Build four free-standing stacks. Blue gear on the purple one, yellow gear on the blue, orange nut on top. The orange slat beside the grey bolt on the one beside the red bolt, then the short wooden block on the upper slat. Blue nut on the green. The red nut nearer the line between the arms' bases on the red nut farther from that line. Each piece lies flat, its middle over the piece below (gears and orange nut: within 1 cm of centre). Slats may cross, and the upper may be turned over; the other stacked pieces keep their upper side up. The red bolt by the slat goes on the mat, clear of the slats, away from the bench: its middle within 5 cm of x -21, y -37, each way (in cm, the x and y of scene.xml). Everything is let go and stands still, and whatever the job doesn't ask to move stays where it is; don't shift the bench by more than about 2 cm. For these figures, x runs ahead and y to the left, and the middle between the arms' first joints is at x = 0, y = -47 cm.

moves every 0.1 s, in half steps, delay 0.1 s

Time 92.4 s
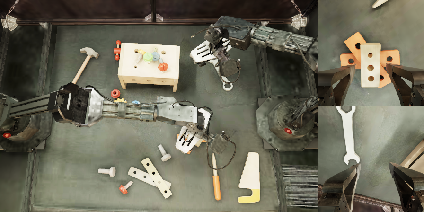C573 R541716356499600499411499455054 L525729290511599491554502584051

L472418488
L450426479503500502500
L434452470
L425472462504500505500
L445484467
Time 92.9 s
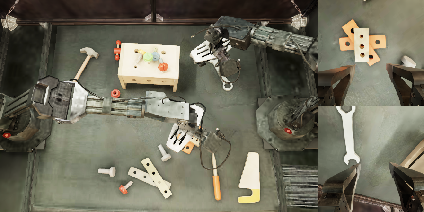C573 R541716356499600499411499455054 L515716288510599493553500585051

L441494469
L433502471501500505500
L422502467503500507500
L440504471503502507500
L440508468503502507500
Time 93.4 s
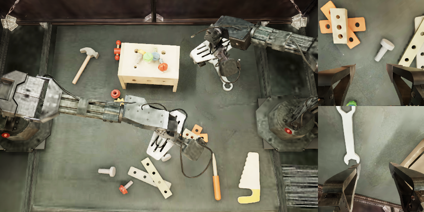C573 R541716356499600499411499455054 L501713283507600495553500584051

L431510470503500507500
L422510467503500507500
L440512471
L439512473504502505500
L430516472503500507500
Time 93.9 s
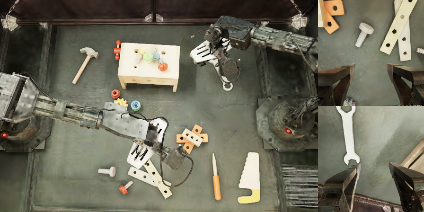C573 R541716356499600499411499455054 L488713278505600496553500585051

L420514466503502507500
L440514471503502507500
L439516473503500507500
L430516472505500508500
L424516471505502508500
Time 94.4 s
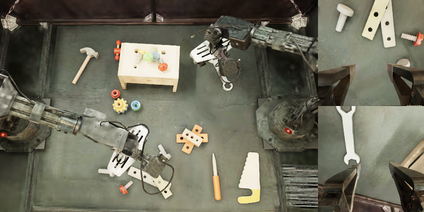C573 R541716356499600499411499455054 L472713272503600498553500585051

L438516475503502507500
L448518478503502507500
L456520483504500505500
L459522482503500507500
L466520487503500507500
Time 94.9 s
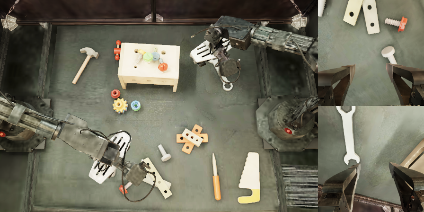C573 R541716356499600499411499455054 L463713269502600498553500585051

L471520490503502507500
L476520490504502505500
L483518490
L482522491503500507500
L484524492503500507500
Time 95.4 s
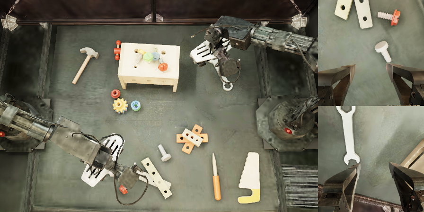C573 R541716356499600499411499455054 L459713267502600499554500584051

L482528491503500507500
L484526492
L488522493
L493518496
L493518496
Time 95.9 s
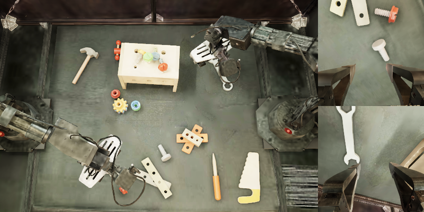C573 R541716356499600499411499455054 L457714267501600499553500585051

L493518496
L493518496
L497516498
L497514498
L500510500
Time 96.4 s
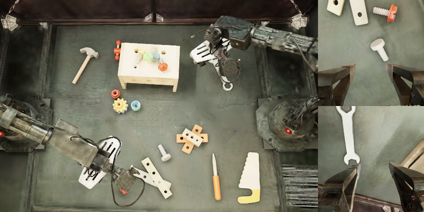C573 R541716356499600499411499455054 L456716266500600500554501584051

L500506500
hold
hold
hold
hold
